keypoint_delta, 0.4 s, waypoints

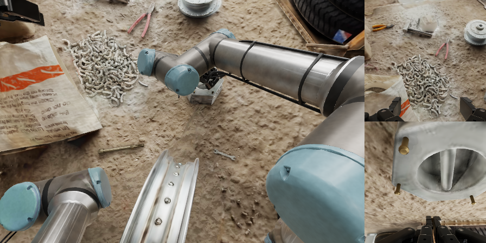R 144 643 380, 80 57 21, -25 -1 97, 6. L -335 320 315, 1 86 51, 100 -1 -1, 87. Camera 770, 0 96 29, 100 0 0

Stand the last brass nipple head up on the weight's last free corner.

R502520501498501504501501494 L500500500505500500496500500
